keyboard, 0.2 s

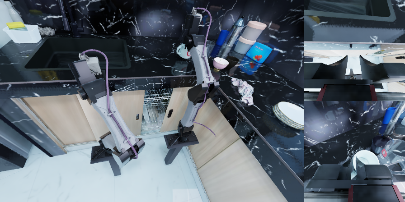R 248 278 845, 24 13 96, 96 12 -26, 11. L -209 436 486, -13 46 88, 97 -11 20, 40. Camera 416, 8 72 69, 99 -11 0

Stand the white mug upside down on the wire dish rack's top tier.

R> a3 r3 s8 i4 j3 x11 L> d15 r18 w3 i3 e1 l4
